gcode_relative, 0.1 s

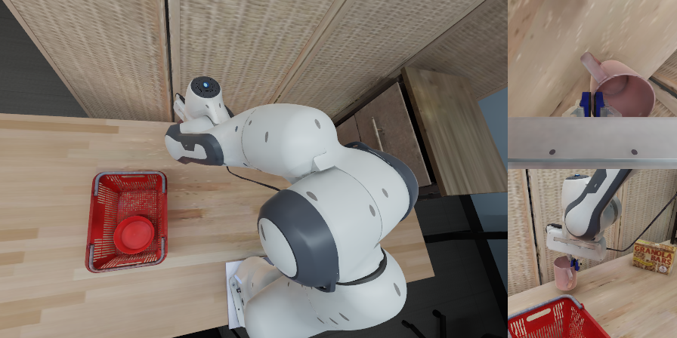R 508 206 122, 4 3 -100, 79 62 5, 3. Camera 150 251 868, 28 -31 -91, -9 -95 30

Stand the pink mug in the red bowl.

G91 G1 X-0.5 Y0.4 Z24.5 A0.0 B0.0 C0.0 S0.0
